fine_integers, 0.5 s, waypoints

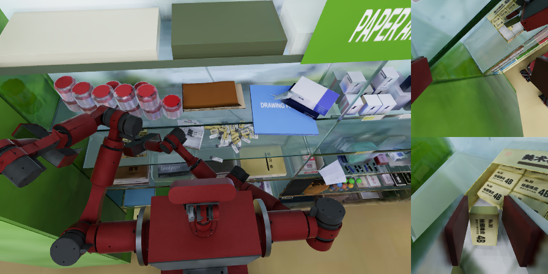R 462 326 45, 46 69 -56, 63 -70 -34, 29. L 298 454 330, 56 1 -83, -52 -77 -37, 92. Camera -160 4 1051, 53 -3 -85, -6 -100 0
46229,32625,4509,-22506,-6408,-9440,2934,29757,45439,33027,-26502,9529,-8050,9163

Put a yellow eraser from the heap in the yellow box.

45991,32793,4550,-22476,-6401,-9435,3518,29757,45439,33027,-26502,9529,-8050,9163
